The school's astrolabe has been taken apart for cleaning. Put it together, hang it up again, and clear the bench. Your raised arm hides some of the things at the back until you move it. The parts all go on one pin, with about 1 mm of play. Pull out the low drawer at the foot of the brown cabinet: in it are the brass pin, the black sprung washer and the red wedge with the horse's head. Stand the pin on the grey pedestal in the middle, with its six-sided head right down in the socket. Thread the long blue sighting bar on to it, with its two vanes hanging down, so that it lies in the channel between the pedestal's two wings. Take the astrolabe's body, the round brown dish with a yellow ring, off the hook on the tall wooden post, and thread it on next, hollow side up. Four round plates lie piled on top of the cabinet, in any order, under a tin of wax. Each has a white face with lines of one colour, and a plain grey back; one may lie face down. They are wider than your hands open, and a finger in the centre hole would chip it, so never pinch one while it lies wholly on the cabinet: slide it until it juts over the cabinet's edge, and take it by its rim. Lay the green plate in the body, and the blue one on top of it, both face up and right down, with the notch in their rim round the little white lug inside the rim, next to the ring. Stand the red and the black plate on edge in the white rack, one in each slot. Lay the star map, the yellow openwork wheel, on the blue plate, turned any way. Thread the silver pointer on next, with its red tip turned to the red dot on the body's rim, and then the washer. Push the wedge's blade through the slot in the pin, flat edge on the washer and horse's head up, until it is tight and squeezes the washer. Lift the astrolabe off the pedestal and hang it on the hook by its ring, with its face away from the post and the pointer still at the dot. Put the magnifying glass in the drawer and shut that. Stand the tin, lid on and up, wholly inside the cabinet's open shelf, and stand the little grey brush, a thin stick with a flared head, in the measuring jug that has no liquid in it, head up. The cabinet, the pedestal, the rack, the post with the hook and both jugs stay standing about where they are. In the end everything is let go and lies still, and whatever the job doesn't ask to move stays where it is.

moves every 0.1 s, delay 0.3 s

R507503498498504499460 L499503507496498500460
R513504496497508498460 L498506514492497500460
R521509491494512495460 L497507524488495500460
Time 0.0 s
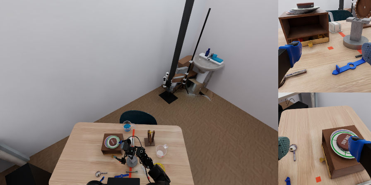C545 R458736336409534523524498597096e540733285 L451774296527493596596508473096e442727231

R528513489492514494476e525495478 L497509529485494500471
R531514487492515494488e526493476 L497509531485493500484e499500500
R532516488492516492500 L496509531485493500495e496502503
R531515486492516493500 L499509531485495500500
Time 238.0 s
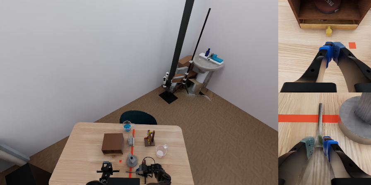C545 R495799313414552501503503600016e544732283 L446777324498557582600500503001e413723246

R501487500500500499490
R502473500500501499490
R512464500499507496490
R526467500497512491490
R531471498495513489490
R531476498494512488490e533467486
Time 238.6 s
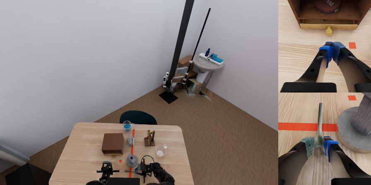C545 R494792314417555503506503600016e551728279 L446777324498557582600500503001e413723246

R530478499493511488490e529465493
R532478501494510486490
R532476507495511486490
R530475508494511487490
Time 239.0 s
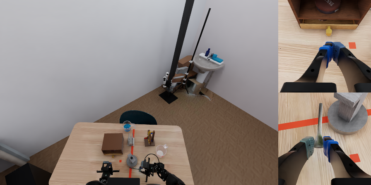C545 R505783313428569511524510597016e563719272 L446777324498557582600500503001e413723246

R531475511494510486490
R531473513495510486490
R531471517496511487490
R532470518496511486490
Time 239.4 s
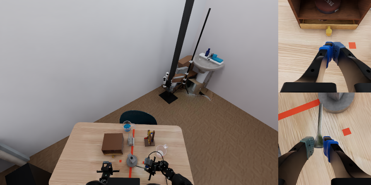C545 R517776315446583512540513591017e569709270 L446777324498557582600500503001e413723246

R533469522497510486490
R532469526498509486490
R531473528498509486490
R528477529498509488490
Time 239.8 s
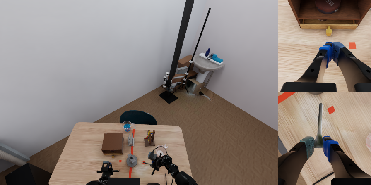C545 R530767320466593509555512583017e572703270 L446777324498557582600500503001e413723246

R517484524499506493490
R516487524498506493490
R518490523496506492490e493503523
R513491522497505494490
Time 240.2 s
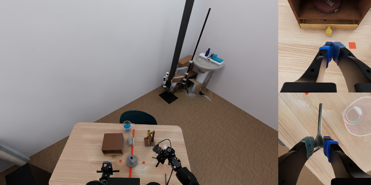C545 R543759329486599507565504576017e571702274 L446777324498557582600500503001e413723246

R510492519497504495490
R509494518496505496490
R507496515496504496490
R504497513497503497490
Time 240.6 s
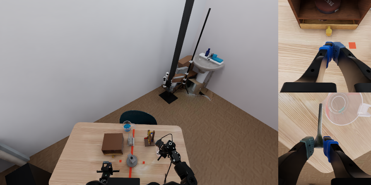C545 R550757335499600500571501570017e569704281 L446777324498557582600500503001e413723246

R501498509
R502498508499501499490e499491509
R504499507498502498490e499489510
R505496508499502498490
